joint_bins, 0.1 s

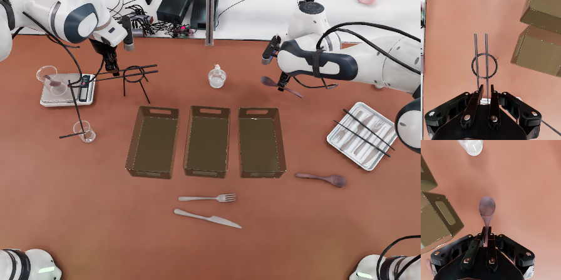R joints 12 44 11 -83 -9 126 -38, 673 -283 84, -1 -1 -100, 89 -46 -1, 10. L joints -2 33 -18 -90 12 121 54, 664 339 167, 0 0 -100, -98 -22 0, 23. Camera -5 5 961, 45 -1 -89, 1 -100 2

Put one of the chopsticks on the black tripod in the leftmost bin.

131 124 128 125 129 128 134 0 128 129 128 128 128 129 128 66
